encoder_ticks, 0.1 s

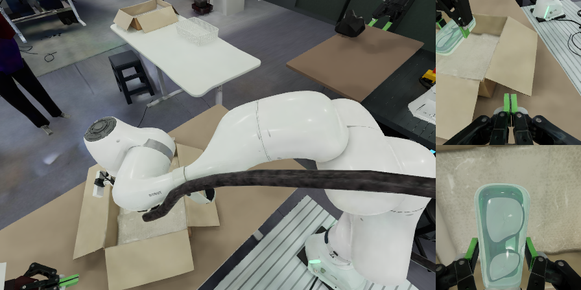R joints 25 22 16 -94 -7 114 -13, 516 0 108, -1 0 -100, 83 -55 0, 61. L joints -80 -41 78 -138 -17 120 108, 422 254 146, -20 -79 -58, -97 24 0, 0. Camera 154 1 752, 47 -40 -79, -65 -76 0
2334,2299,2227,977,1971,3348,1900,61,1135,1586,2933,477,1852,3417,3273,0

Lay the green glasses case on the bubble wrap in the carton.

2342,2329,2228,966,1960,3388,1897,22,1135,1586,2933,477,1852,3417,3273,0
